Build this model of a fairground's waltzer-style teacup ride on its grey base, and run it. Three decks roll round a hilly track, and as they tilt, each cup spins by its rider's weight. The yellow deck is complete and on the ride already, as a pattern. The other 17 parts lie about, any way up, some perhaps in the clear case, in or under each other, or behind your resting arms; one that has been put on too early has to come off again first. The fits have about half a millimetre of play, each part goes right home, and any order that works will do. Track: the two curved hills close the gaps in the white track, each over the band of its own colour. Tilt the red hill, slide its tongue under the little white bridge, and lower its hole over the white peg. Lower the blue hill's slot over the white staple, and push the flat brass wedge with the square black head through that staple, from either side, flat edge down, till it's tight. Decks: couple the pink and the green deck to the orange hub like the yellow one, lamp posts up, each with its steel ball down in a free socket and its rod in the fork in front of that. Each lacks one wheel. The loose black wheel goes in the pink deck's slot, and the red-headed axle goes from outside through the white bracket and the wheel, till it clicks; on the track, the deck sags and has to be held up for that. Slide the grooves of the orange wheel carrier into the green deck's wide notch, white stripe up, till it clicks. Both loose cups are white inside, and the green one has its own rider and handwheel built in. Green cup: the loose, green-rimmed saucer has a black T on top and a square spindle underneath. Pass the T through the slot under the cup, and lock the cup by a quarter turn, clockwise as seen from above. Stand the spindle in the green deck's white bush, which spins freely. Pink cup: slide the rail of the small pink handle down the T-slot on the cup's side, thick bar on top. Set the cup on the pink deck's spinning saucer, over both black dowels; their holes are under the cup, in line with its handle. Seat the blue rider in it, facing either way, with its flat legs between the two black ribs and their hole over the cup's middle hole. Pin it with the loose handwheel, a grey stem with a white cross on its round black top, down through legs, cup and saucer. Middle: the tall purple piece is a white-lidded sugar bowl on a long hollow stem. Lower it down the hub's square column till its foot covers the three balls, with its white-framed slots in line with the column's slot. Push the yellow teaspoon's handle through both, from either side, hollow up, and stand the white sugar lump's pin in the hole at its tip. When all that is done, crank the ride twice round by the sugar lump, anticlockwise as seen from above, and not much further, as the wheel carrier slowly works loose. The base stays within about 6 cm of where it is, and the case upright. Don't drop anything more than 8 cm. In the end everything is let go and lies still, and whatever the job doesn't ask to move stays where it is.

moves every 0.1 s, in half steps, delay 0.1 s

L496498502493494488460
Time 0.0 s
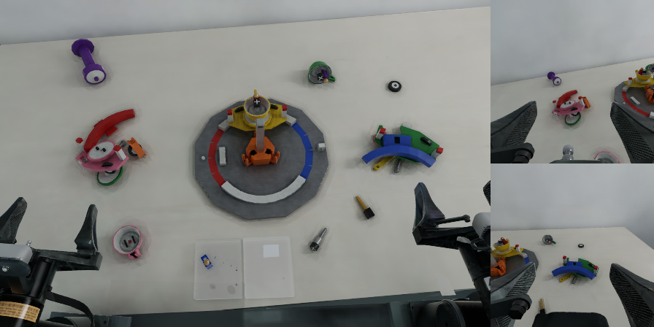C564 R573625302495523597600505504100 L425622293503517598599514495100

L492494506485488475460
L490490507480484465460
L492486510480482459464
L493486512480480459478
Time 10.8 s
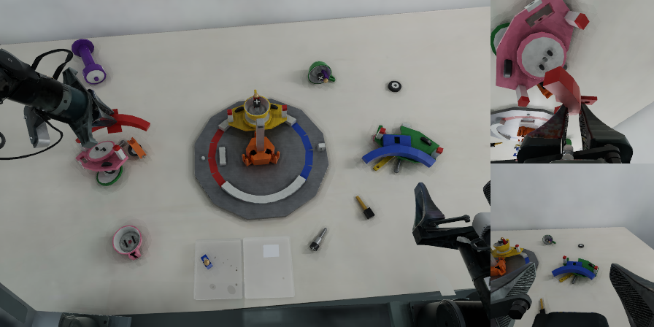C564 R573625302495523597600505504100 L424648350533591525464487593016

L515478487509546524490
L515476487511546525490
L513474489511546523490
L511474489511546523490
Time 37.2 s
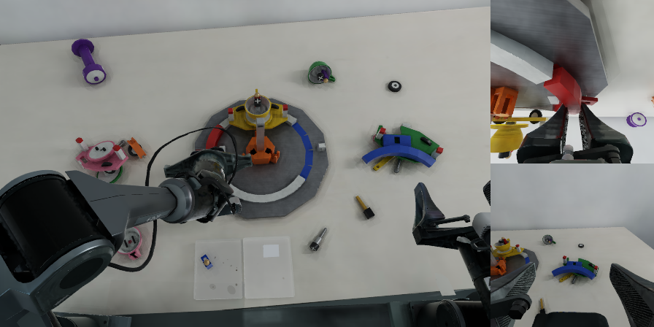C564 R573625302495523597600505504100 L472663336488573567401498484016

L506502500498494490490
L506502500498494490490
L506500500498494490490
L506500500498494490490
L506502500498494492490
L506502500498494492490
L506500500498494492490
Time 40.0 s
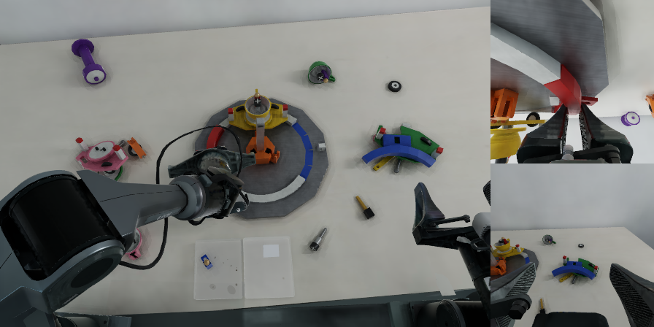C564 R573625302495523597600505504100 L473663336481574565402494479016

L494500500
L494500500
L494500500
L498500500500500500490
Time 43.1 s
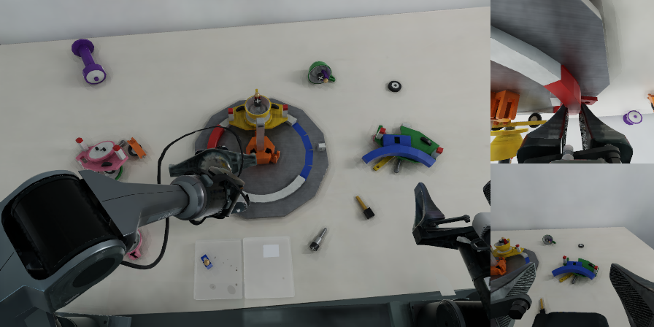C564 R573625302495523597600505504100 L473664336481574565402492481016

L504502502503500488490
L504502500503502486490
L502502500503502484490
L502504500503500486490
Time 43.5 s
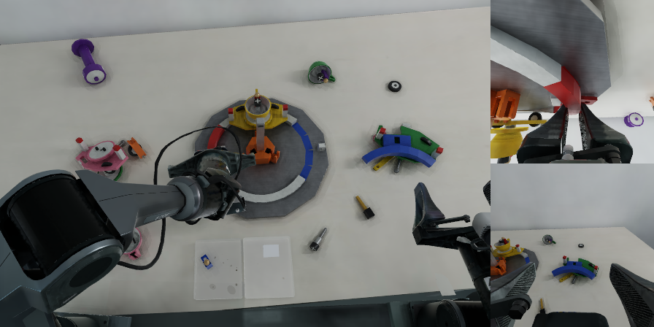C564 R573625302495523597600505504100 L473664336485574566402497481016

L500504500501500488490
L500502500500500492490
hold
hold
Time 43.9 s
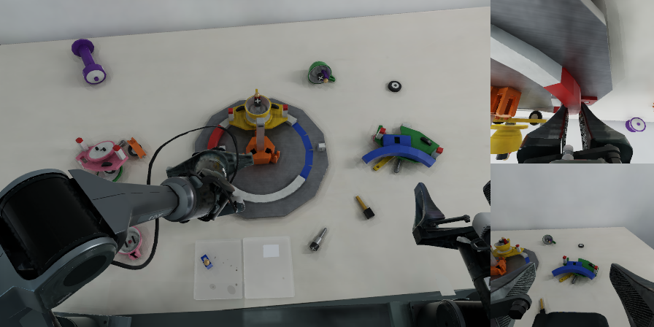C564 R573625302495523597600505504100 L473665336489574566402502481016

hold
hold
R500500500500500500460 L500500500500498496514
R500500500500500500460 L500500500500498496507
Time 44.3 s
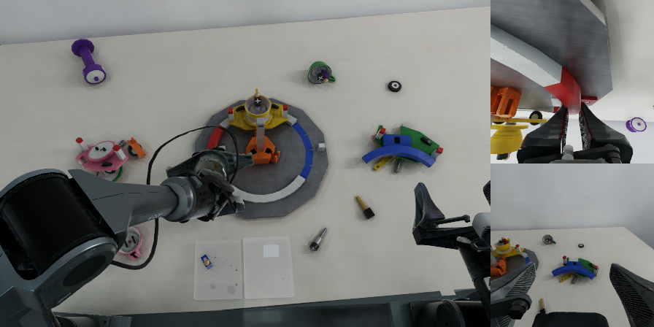C564 R573625302495523597600505504093 L473665336489574566402502482017

R500500500500500500460
R500500500500500500465
R500500500500500500478
R500500500500500500492
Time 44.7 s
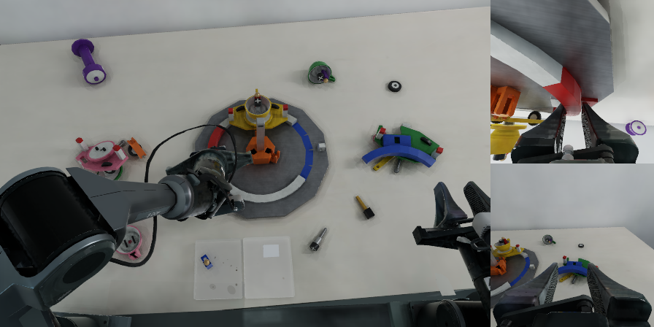C564 R573625302495523597600505504036 L473665336490575566402504481023

hold
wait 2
R498496502491496488500 L500490490500502504500
R498494506481492475500 L503482482500502506500
R496490510476488467500 L499464472500498502500
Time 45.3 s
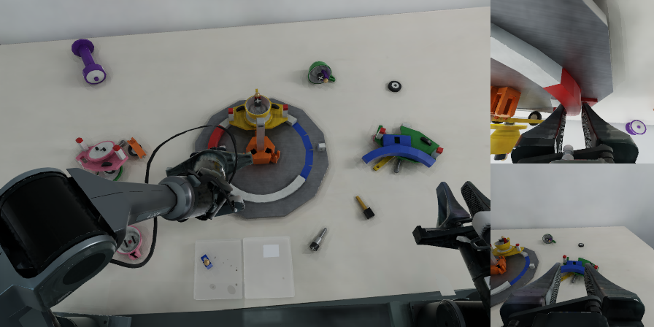C564 R573625302495525597600503504032 L473665336490575566402503481023

R495490512474486465500 L496450466502492496500
R497492514472484463500 L475442475503480486500
R497496516472482463500 L459442486503470478500
R497496520472480463500 L450444492503462474500
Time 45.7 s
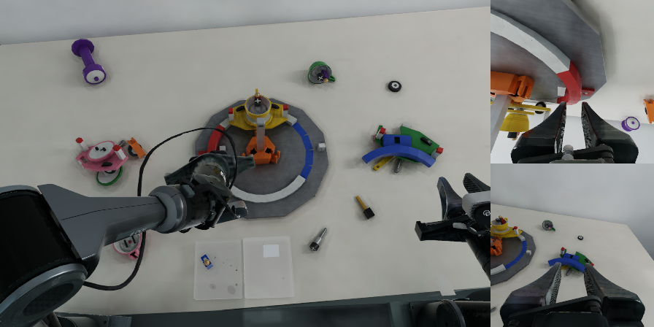C564 R573623304494540591598486513032 L474658330492575566403509478023

R499498522472480463500 L446448493503460472500
R497500524472478465500 L444452493503458470500
R497502526472476467500 L444454491504458468500
R497506528472474469500 L444456489502458468500
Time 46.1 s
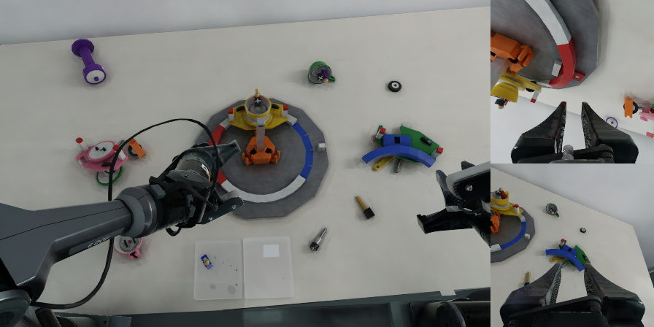C564 R572622308493555583592471527032 L469650328492575566411524461023

R495506530472474469500 L446456489502460466500
R494508532471474471500 L449458487502460466500
R496512532471474473500 L451462484502460466500
R496516532473470473500 L457464484502462464500
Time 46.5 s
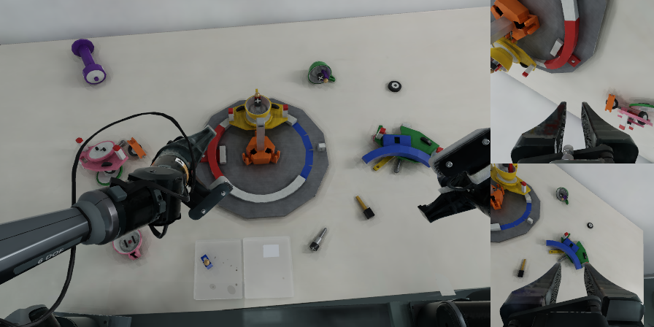C564 R571623313492569572581462545032 L462643326493576565426540445023

R496518532473468473500 L457464482502462464500
R496520534471470475500 L459466480504462462500
R496522536471470477500 L461468480504464462500
R496528536471468479500 L461470478502464462500
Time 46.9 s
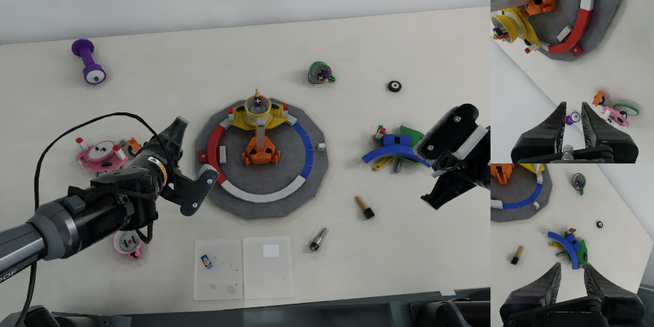C564 R571626319492580560566459564032 L457637323495575565447553434023

R498532534471466477500 L461470478502464462500
R498536532471464479500 L463470476502464460500
R498536532471464479500 L465472476502464460500
R496540532473464481500 L467472476504466460500
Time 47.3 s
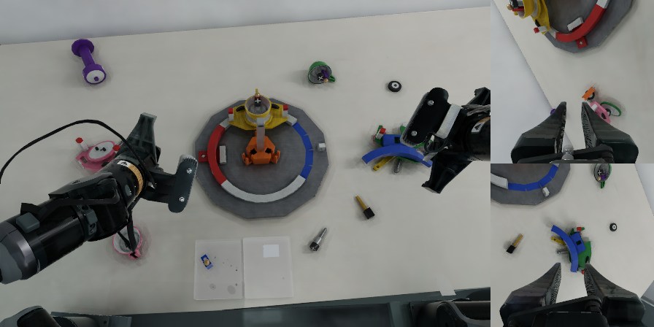C564 R570632325492589544548465580032 L451632319497575566471563428023

R497544530471464483500 L469474474504466460500
R497548528471462485500 L471476475504466460500
R497550526471462485500 L473476475502468458500
R497552524471460487500 L473478475502468458500
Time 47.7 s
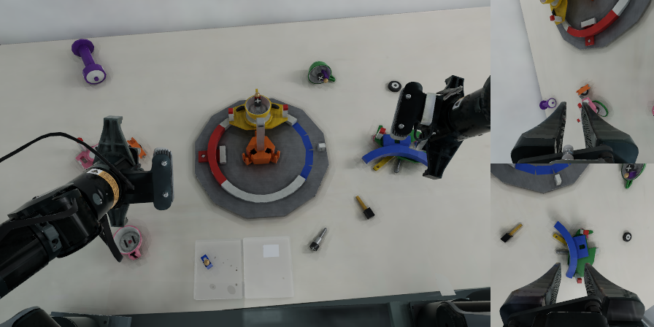C564 R570639331492596528528475593032 L447628315501573568497568427023

R497556522471460489500 L475478473504468458500
R497562518476468491500 L477478473504468456500
R497566516482476493500 L479478473504470456500
R498544508488486495500 L481480473504470456500
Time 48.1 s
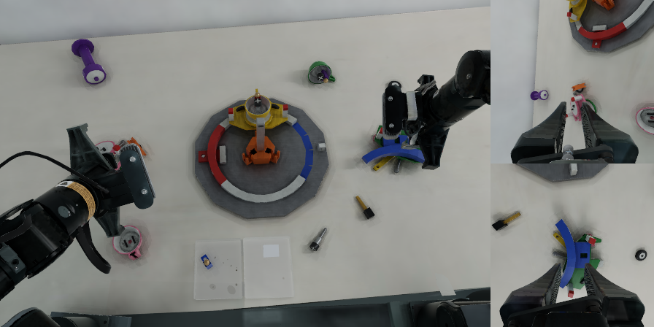C564 R569649335493599514509487599032 L444625310505571570523567430023

R500522504494490498500 L483480473506472456500
R500504506 L485480473506472456500
R500500504 L485480475506472454500
L487480475506472454500
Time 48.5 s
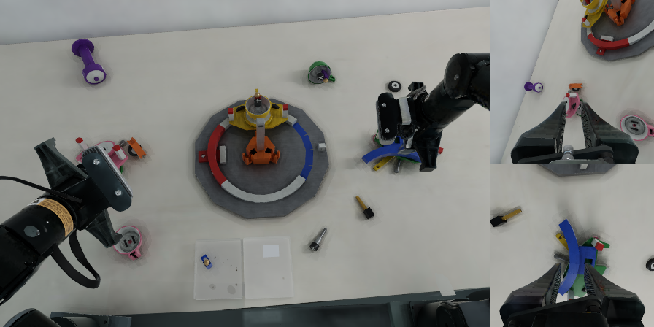C564 R569653335494599509504491600032 L441622305510567573548561437023

L489482473506474454500
L489482473506474454500
L491482476506474454500
L491482476506476452500
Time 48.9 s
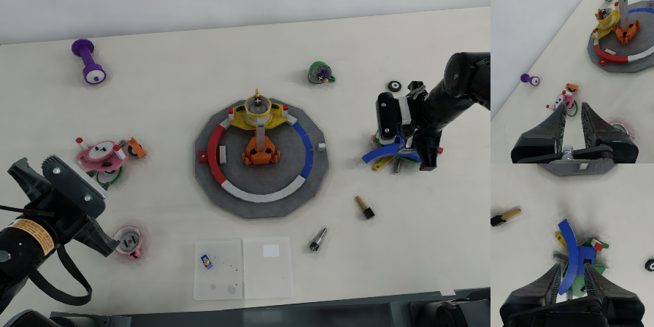C564 R569653335494599509504491600032 L439619301515562577569550447023

L491482476506476452500
L495482476508478452500
L497482478510480454500
L499486486508486466500
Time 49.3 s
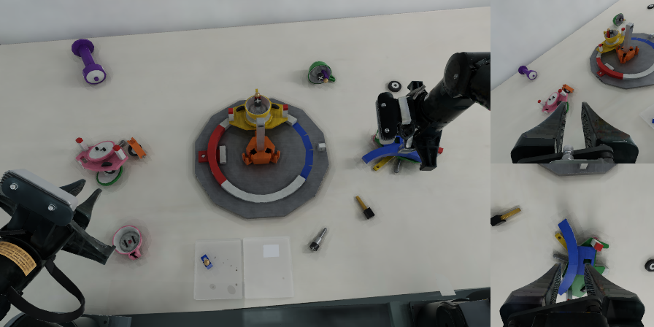C564 R569653335494599509503491600032 L438617296519555582585533458023

L499486488506486468500
L499484488507488470500
L499484486507488470500
L499486486508486468500
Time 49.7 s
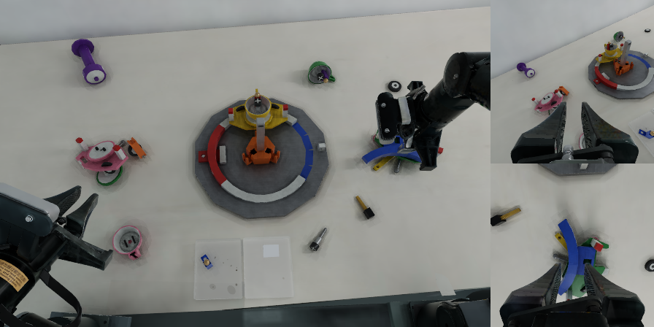C564 R569653335494599509503491600032 L438616294522549584591520465023

L499486486508486466500
L501486486508486466500
L500486492505490474500
L502488498505494486500
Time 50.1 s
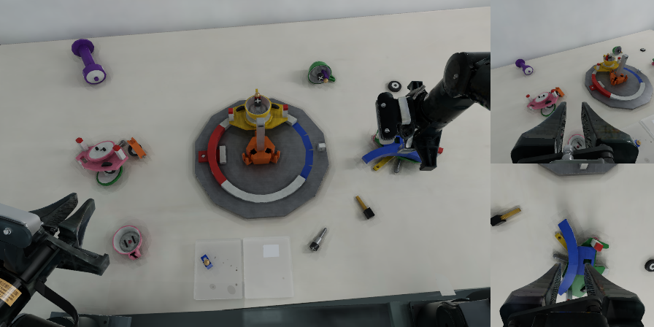C564 R569653335494599509503491600032 L438615291523543587596505472023

L500490502504498494500
L500490502
L500490502
L498490502
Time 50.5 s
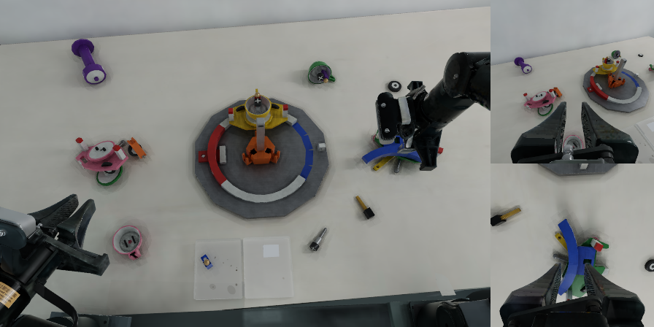C564 R569653335494599509503491600032 L438614291524542587596502472023

L498492502
L498494502
hold
hold
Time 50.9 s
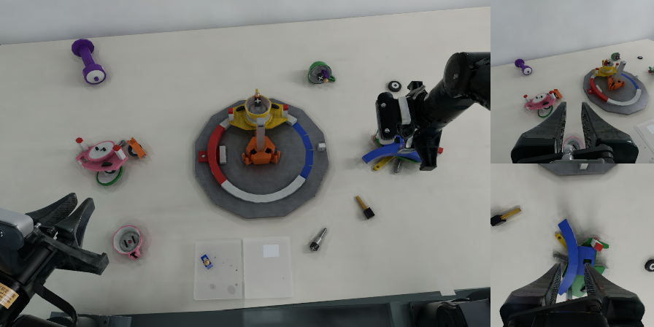C564 R569653335494599509503491600032 L438613291524541588596501473023

hold
hold
hold
hold
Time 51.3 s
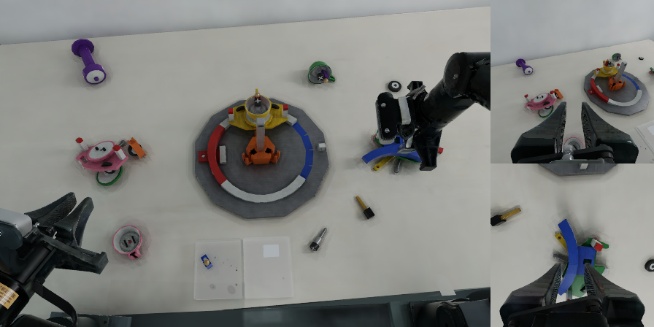C564 R569653335494599509503491600032 L438613291524541588596501474023

hold
hold
hold
hold
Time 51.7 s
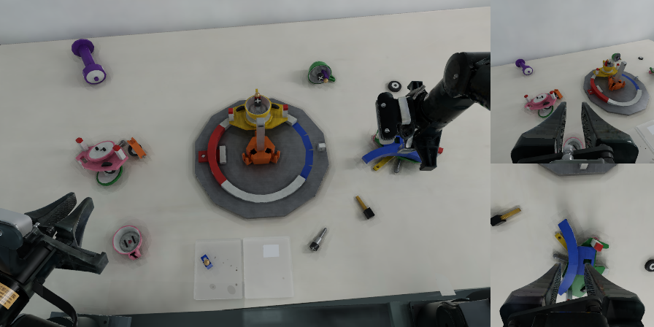C564 R569653335494599509503491600032 L438613291524541588596501473023

R496518502504500500500
R494532504506498500500
R494532504
R496532500
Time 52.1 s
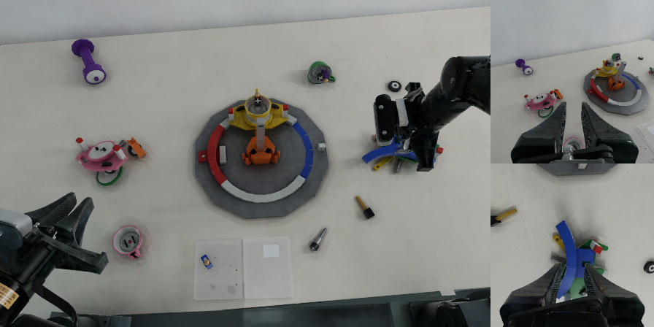C564 R568655336494599511503489599032 L438613291524541588596501473023

R498530500
R498526498
R498524498
R498522498
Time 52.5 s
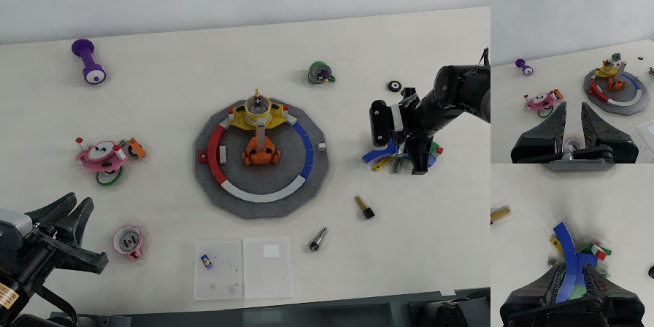C564 R568659337494599512503488599032 L438613291524541588596501473023

R500522498
R500520498
R498520498
R498518496
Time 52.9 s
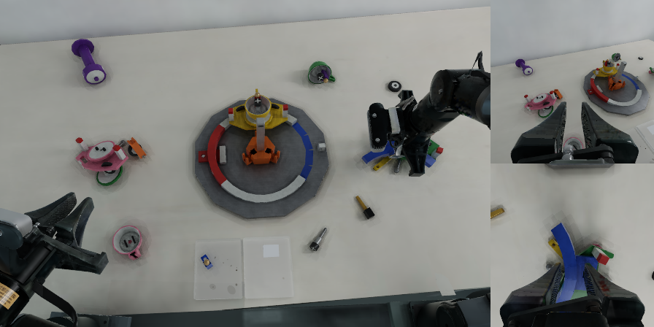C564 R568661337494599512502488599032 L438613291524541588596501473023

R500514496
R500510494
R500508494
R500506494
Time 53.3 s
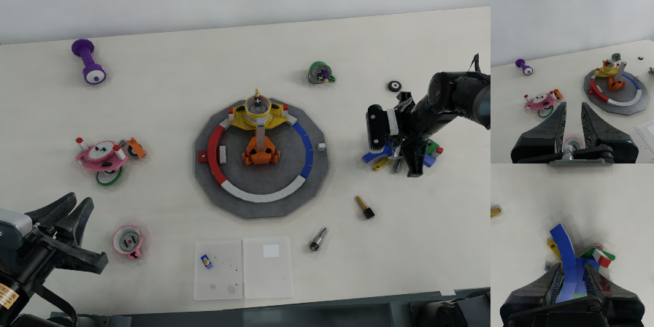C564 R568663337494599512502488599032 L438613291524541588596501473022

R500506494
R500506494
R500504496
hold
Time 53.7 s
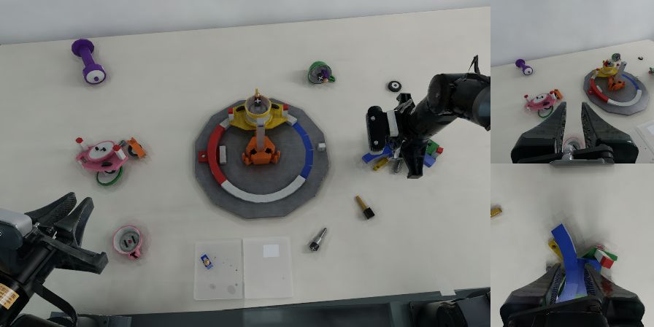C564 R568663337494599512502488599032 L438613291524540588596501473022

hold
R500502500500500500469
R500500500500500500469
R500500500500500500484
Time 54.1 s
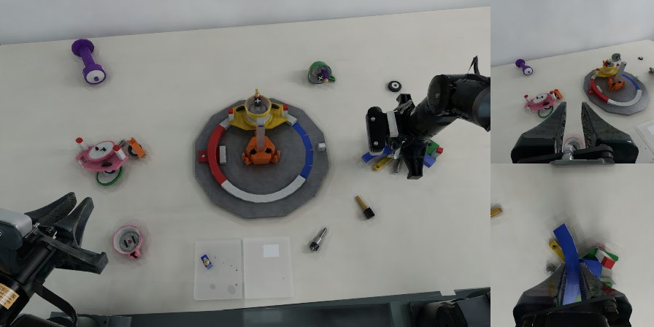C564 R568663337494599512502488599017 L438613291524540588596501473022

R500500500500500500485
R500500500500500500485
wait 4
R504492496
R508484492498502500490
R511470489
R511458489
R502442492500508502490
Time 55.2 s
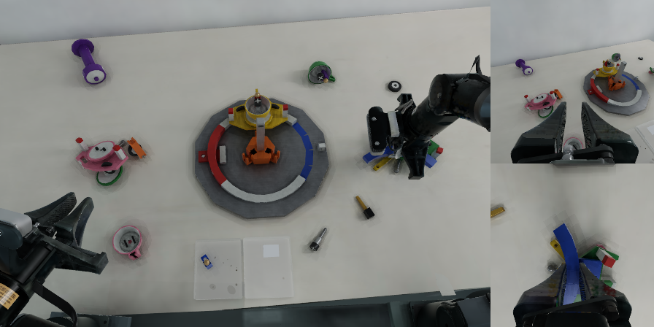C564 R568662336494599511502489599017 L438613291524540588596501473022

R494432502500512502490
R479438513500528504490
R467448520500540504490
R457460522498546506490
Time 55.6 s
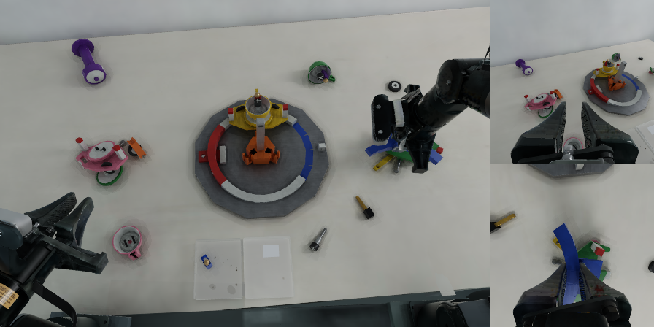C564 R567655336494599510511490599017 L438613291524540588596501473022

R457468522498548506490
R457476522496548506490
R455482520494550506490
R453484518494550504490
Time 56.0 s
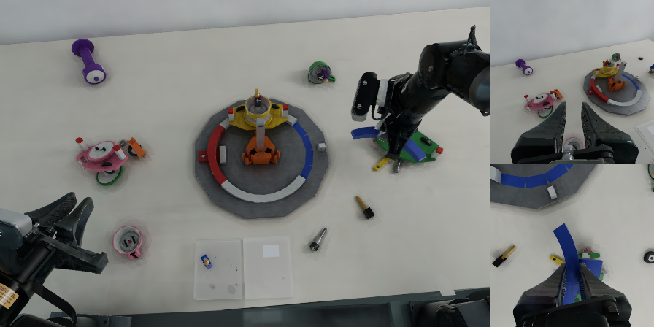C564 R559650340494599511536492593017 L438613291524540588596501473022

R453486516496550504490
R453490514496550504490
R453492514496550504490
R451494514498548504490
